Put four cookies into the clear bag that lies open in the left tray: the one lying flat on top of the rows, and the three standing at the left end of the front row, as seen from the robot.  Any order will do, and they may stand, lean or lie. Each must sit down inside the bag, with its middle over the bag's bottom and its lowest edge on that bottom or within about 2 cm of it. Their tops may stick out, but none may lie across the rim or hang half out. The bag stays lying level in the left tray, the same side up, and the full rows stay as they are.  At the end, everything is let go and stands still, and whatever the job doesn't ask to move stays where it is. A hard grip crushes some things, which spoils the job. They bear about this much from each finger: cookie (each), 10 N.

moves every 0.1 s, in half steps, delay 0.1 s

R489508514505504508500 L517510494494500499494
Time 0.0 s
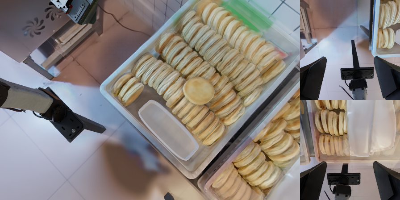C578 R585617212534587536572501430087 L459618335535587535570501428087

R479514532511506513500 L535518488488498497494
R465524551516512524492 L561530480479498497485
R455528571525514529491 L577542476471496494489
R461520565524514526494 L567538477474494493493
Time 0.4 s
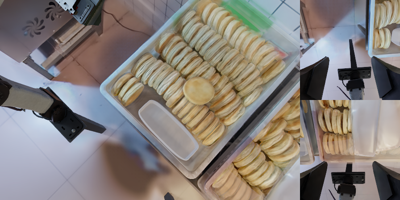C578 R581621216527589537569509428080 L465621333535589529569496427071

R463518566526516527494 L569536474470492491488
R461512570530518527494 L575534468469492489488
R460514567527516528500 L577532469469494489492
R456514569529518529494 L583536466467494489487
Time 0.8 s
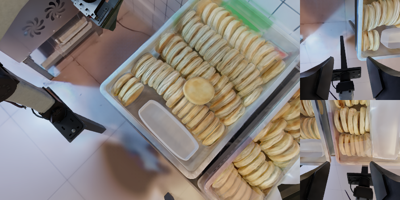C578 R576627224518589543562524425074 L475627330536591519570487430060

R456508574532518528494 L584536464464492490488
R456506569530516527500 L579534466467494489493
R455500571533518527494 L582532465465494488487
R452496572535518528495 L584530462463494487488
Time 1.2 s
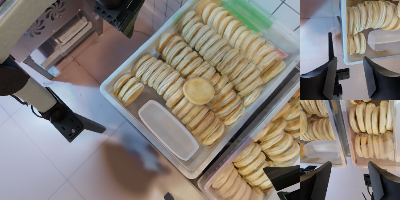C578 R570633233509587549551538423067 L485633327538592508571477434043

R455494567534516525500 L579528461465494488492
R456494569533516527494 L584530462464494490488
R456494574535518528494 L586528461463494487488
R456492569533516527500 L581524462465494488492
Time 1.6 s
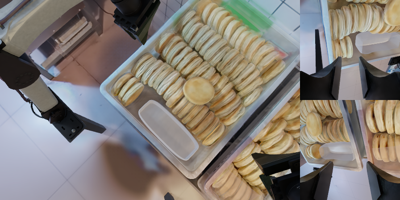C578 R564638242502582557539552424059 L496640323539592495572466439025

R455492571535516528494 L585522463465494488487
R458488575536518529494 L589520460463494487488
R458486570536516526500 L583516463466496487493
R456486577536516529494 L584516462468496488494
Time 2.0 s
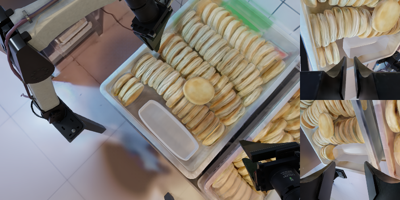C578 R558643249496577563527562426054 L506645320541590485572458445013

R455486583538518530494 L586516461469496486494
R460482574536516526500 L577510465472496488500
R461486577533514522500 L573514464477498488500
R463486581533512520500 L570516465482498491500
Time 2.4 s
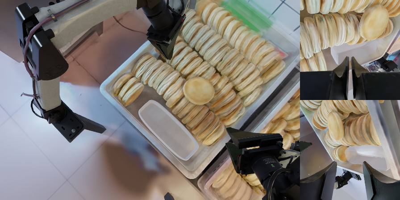C578 R551649259492569571510572431048 L517652315544586476572450452004

R466486575528510515500 L562512467485498491500
R471498571522508511500 L560514466485498493500
R480508568516506508500 L555514470487498495500
R486518562511506504500 L551516473489498496500
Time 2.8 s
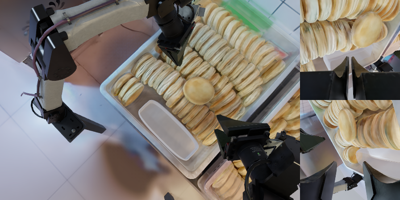C578 R545650268488562578505578438048 L524656312546585474571447454004

R491516550508506502500 L545514476490500497500
R495510544507506500500 L538508479491500495500
R496506537508506498500 L535504481493500496500
R497506533507506500500 L529502482493498496500
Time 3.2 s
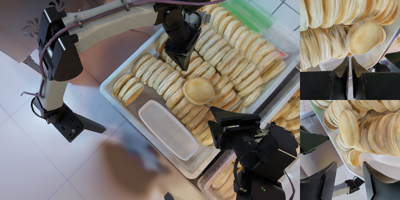C578 R543654273488561578504579439048 L528659310546584473571446454004

R494506529505506499500 L526502483492498498500
R495506527504506500500 L525504485492500498500
R496506526504504500500 L523506486493500500500
R497508524 L523508486493500500500
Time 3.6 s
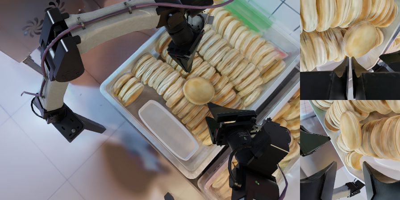C578 R542656276489560579503580439048 L531660309547584473571446455004

R498508522 L521502485494500499500
R497502517 L517498487494500499500
R498498515 L513498489494500499500
R500498512 L512498491494500499500
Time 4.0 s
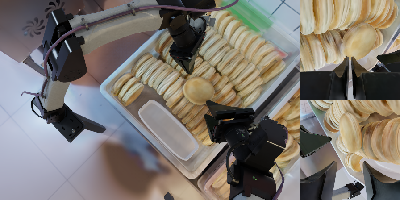C578 R541657277489560579503580439048 L532660308547584473571446455004

R500498512 L512498491494500499500
R500498512 L511498490494500499500
R498498511 L509498489494500499500
R499500509 L506496490
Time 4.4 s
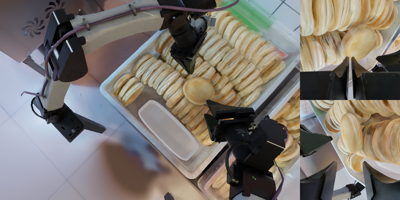C578 R541657278489560579503580440048 L533661308547584472571445455004

R501498505 L504494493
R501500503 L502496497
hold
hold
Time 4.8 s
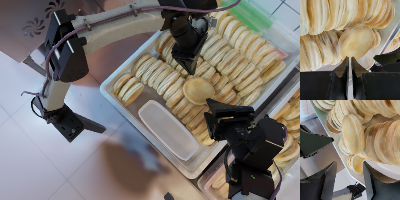C578 R541657279490559580502581441048 L533660307548583471570444456004

hold
hold
R500502500 L503506499
L505512499
R502502501501498498500 L507516497
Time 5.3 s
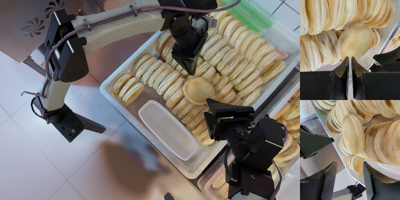C578 R541657279490559580502580441048 L534660307548583470570444456004

R502502501 L509518496
R502502504503496499500 L509520493
R502502504 L509524493
L503522495
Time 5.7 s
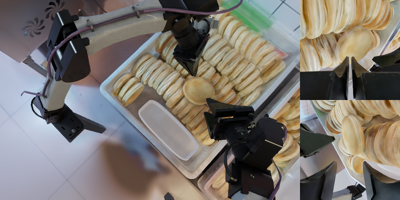C578 R541658279490559580502580441048 L535662307549582471569443456004

R505498503505496499500 L500526496
R505496503505494499500 L499528497
R505498503505494499500 L498530496
R502498501504492500500 L493534496499500506500
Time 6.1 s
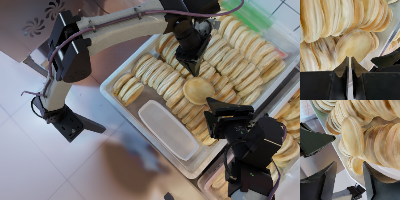C578 R542658280490559580502581441048 L537662307550582471569442456004

R500494500504492500500 L490538497499500506500
R498494499504492500500 L490538497499500506500
R501494498505494499500 L490538497499500506500
R501494498504494498500 L491536499
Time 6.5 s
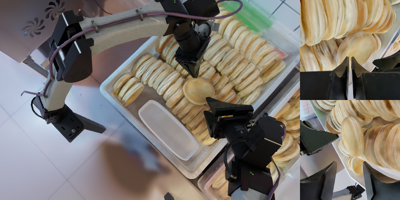C578 R542658280488558581503581442048 L537665307549582471569443456004

L491536499
L489532498
L489528498
L489522498
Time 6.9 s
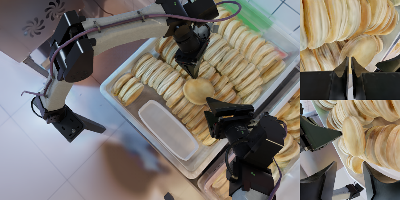C578 R542658280487557581505582443048 L537668307549582470569443456004

L491520499
L489520498
L489520498
L489516498
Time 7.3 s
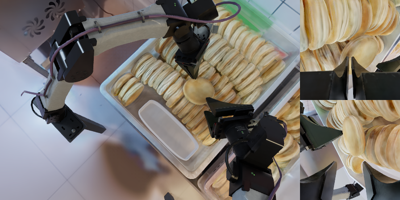C578 R542658280487557581505582443048 L537669307549582470570443456004

L491510499
L493508500
L495504501
L496502502
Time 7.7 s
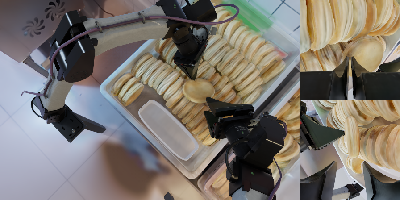C578 R542658280487557581505582443048 L536670306548582470570443457004

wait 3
R500504504503498502500
R500510507510496503500
R498516511514494504500
R495524513517492503500
R490526520514492504495
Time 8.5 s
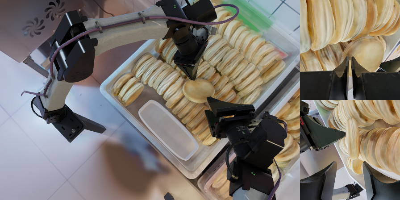C578 R542660281486554583505584446048 L536670306548582470570443457004

R490520529513494501495
R489514538511496502494
R487516541509496501500
R484514542508498502495
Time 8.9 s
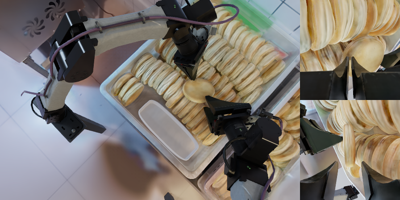C578 R542665284484552584506585448042 L536670306548582470570443457004

R482506545508498502500
R488492544509500501500
R491492539507502500500
R494492529507502500495
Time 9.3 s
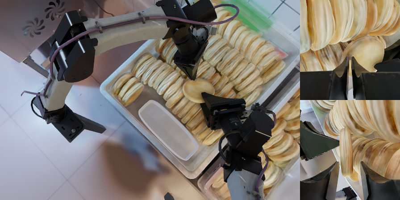C578 R540667288482551584506586449039 L536670306548582470570443457004

R498490522505502499495
R499488521504504500494
R500488519504504500494
R499490518504504500494
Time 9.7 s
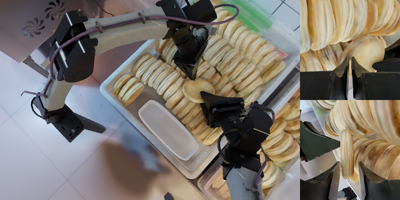C578 R540667289482550584506586450031 L536670306548583470570444457004

R500492516504504500494
R498492515504502500494
R501492510503502499494
R501494505503502499494
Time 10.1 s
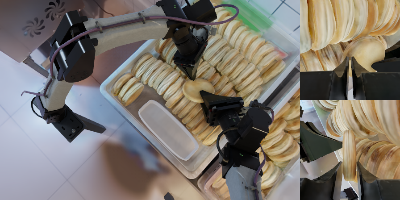C578 R540667291482549585505587451023 L536670306547583470570444456004

R501496503503500499494
R500498500501500498494 L503496499
R500500500500500500494 L503496499
R500498500501500498494 L503496499
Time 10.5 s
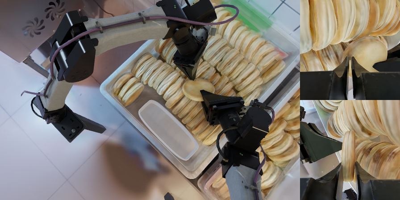C578 R540666291483549585505587451019 L535670306547583470571444456004

R500498500500500500494 L502496501
R500498500500500500507 L503496499
L503496499
R499482495501490494500 L492470509
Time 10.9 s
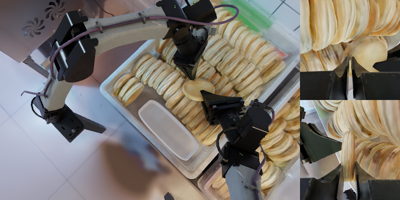C578 R540666291483549585505587451018 L535670306547583470571444456004

R501466491501482487500 L481442519
R501446482501472479500 L453418516511502502516
R499430471499462474500 L426408514521502508516
R491434457497454470500 L421424504523502509514
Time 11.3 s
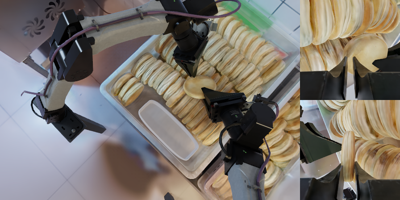C578 R541661293480550585516587453018 L532665308545585472572447454019

R486440445498450468500 L437432497523502504505
R478450440496446467500 L446450493521502503508
R474464435495446469500 L446474489521502508506
R472472434495446469500 L440484487522502511511
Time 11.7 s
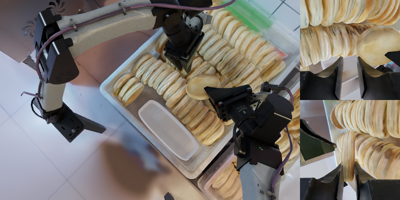C578 R541654290472553580540582459018 L525658309543588480572453449028

R473478432494446471500 L439480482524504510508
R472482434494446471500 L438472479527506509512
R473484437494446471500 L438468479530506509508
R471492436494446471500 L437470481530504509512
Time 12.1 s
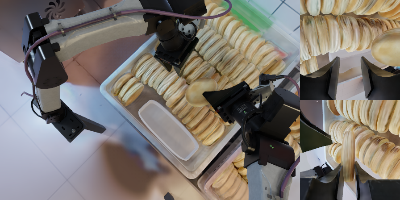C578 R539650286465559573561573470018 L518657306537592488574463443043

R471500436491446472500 L433474483530504509508
R465506437490444473500 L434476486532502510512
R463508438489444475500 L433476488532502510508
R464514439488444474500 L434478489532502510513
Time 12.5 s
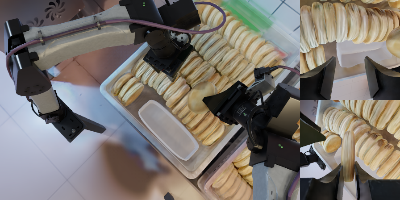C578 R538647283462563567577562485018 L512655303533594497574472438055

R468518437485446475500 L433478488532502510508
R471518439486448473500 L432480489532502510512
R475518436485450470500 L432480489532502510508
R478516436485450470500 L430484493529500510511
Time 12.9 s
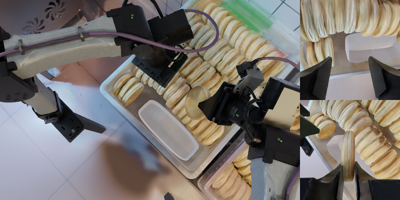C578 R534646279457571557588548507018 L503653300528595510572486433072

R480516437484450469500 L430488496529500510507
R482516436484450469500 L432498497525498508508
R483516434484450469500 L435506496522498506500
R485516432482452468500 L440514499517496503500
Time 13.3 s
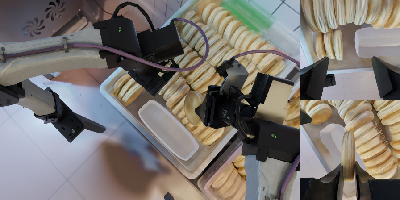C578 R531646275459578547591532527018 L495654298523596519571497430081

R486514433482452468500 L451518501514496499500
R486514433483452466500 L460522504512494496500
R487514432483452466500 L472522504510496492500
R488516430483452466500 L481518505509496489500
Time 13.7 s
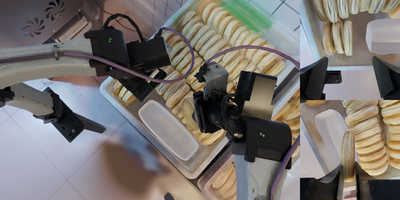C578 R528646272463585538587517546018 L487660297518596521571502430082

R489512428483452466500 L485516505510496487500
R488512423485452467500 L493506508510496487500
R488512418486456468500 L498496508509496489500
R495510422487466476500 L505490508509496489500
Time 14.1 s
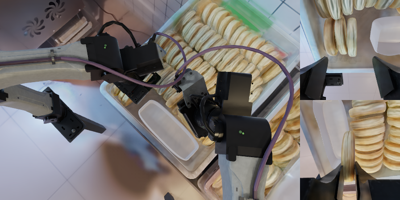C578 R525649269470591530577504564018 L485663297518596522571502430082

R499510425486478485500 L500490507509496489500
R502508434487488490500 L500490507508496491500
R501512436487492495500 L499490506508496491500
R497512442489492496500 L500492504505496491500
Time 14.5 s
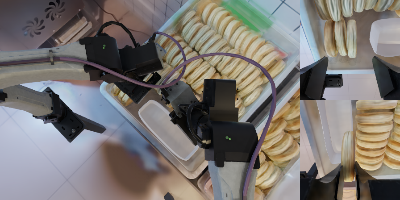C578 R524651264474593526573502569018 L485662297520595523571502430082

R496508449492492498500 L499496502503496495500
R497506454495494497500
R496506456497494498500
R497502458497494498500
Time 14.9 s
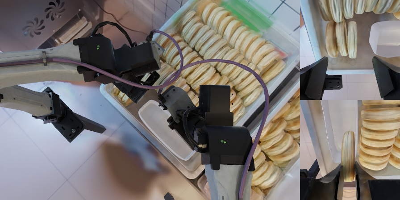C578 R523654261474594524572502570018 L485661298523594525572501431082

R498498464497494498500
R499496467496496500500
R502496466494496499500
R501496463494496499500
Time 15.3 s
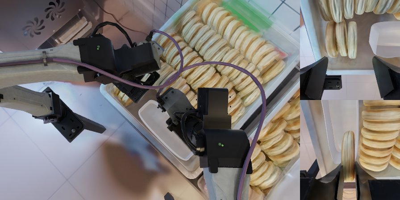C578 R523654261474593525572501570018 L485661298523594525573501431082

R502496462492496498500
R502496466494496499500
R500496472494496499500
R500502477491498499500
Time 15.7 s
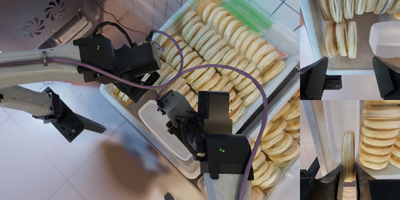C578 R523653259475593525571500571018 L485661298523594525573501431082

R500506484491498499500
R500506488493500500500
R500504496
hold
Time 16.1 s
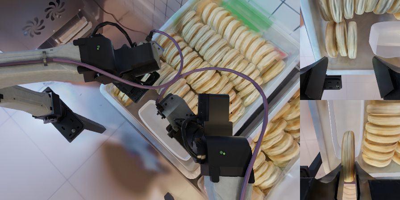C578 R523653256475594522570502571018 L485661298523594525573501431082

hold
R501502503
R500502504
R500502504
R500502504
R500502504
R500502504
R500502504
R500502504
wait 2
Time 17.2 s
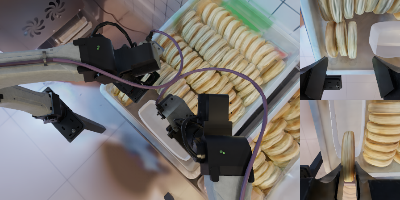C578 R523654256474594521570503571018 L485661298523594525573501431082

hold
R501496503
R501496503
R496518507 L496514502500494500500
R494538510 L491528504500486500500
R492556509 L490532505500486500500
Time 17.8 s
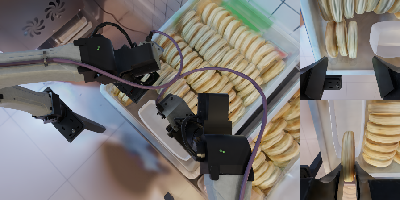C578 R523654257474594521570503571018 L483664297520595525573502432082

R491572511500502500500 L497524510502486497500
R493572512 L502514515504490493500
R495568513504504500500 L504512516505492491500
R497562512507504500500 L503512518505494491500
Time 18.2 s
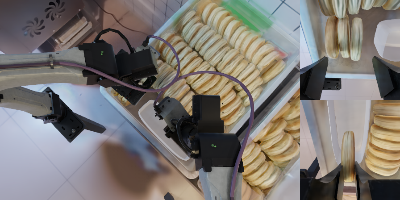C578 R522664256474595519570505572018 L481669297518595524575503434082

R498558511507504500500 L502510520505494491500
R498550508507504500500 L503510523505494491500
R499542506505504499500 L503512523505494491500
R498536503504504500500 L506514517505496491500
